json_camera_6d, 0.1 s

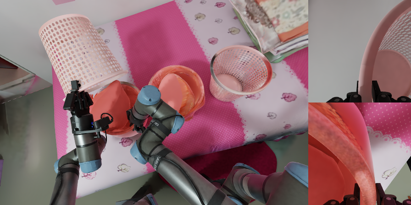R -109 127 755, -29 51 81, 61 75 -25, 25. L -277 -66 515, -11 -99 -9, 15 -11 98, 16. Camera 988, -12 -32 -94
{"right": {"position": [-0.109, 0.127, 0.755], "rotation": [0.741, -0.420, 0.525, 0.607, 0.753, -0.254], "gripper": 0.025}, "left": {"position": [-0.277, -0.066, 0.515], "rotation": [0.983, -0.092, -0.162, 0.152, -0.108, 0.983], "gripper": 0.016}}

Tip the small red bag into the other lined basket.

{"right": {"position": [-0.109, 0.127, 0.755], "rotation": [0.741, -0.420, 0.524, 0.607, 0.753, -0.254], "gripper": 0.025}, "left": {"position": [-0.311, -0.071, 0.498], "rotation": [0.976, -0.129, -0.174, 0.170, -0.043, 0.984], "gripper": 0.000}}
